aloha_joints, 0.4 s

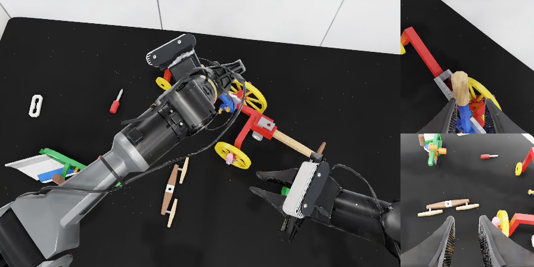R joints 11 70 -43 69 49 -99, 258 -96 197, 34 80 -49, 93 -37 4, 21. L joints -45 115 -114 27 59 -82, 446 6 198, 64 -10 -76, 37 -82 43, 23. Camera 103 -8 800, 36 3 -93, 9 -100 0
[-0.780, 2.007, -1.982, 0.466, 1.035, -1.427, 0.23, 0.188, 1.230, -0.757, 1.197, 0.852, -1.721, 0.21]

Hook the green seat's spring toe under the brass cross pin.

[-0.807, 1.964, -1.982, 0.468, 1.097, -1.428, 0.23, 0.188, 1.230, -0.757, 1.197, 0.852, -1.721, 0.21]
